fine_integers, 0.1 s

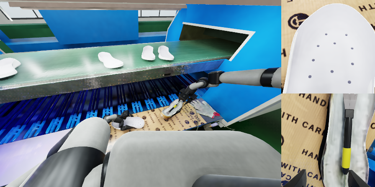R 422 -250 -228, -15 19 -97, 76 65 1, 40. L 332 128 -357, 3 -85 -52, -100 -4 1, 89. Base. Camera 63 61 240, 69 0 -72, 0 -100 0
42190,-24969,-22795,-12170,-26540,-1661,4016,33246,12826,-35708,16453,-15687,9106,8944,0,0,0

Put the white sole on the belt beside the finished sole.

42111,-25004,-22759,-12170,-26522,-1643,4024,33242,12860,-35740,16472,-15674,9086,8722,0,0,0
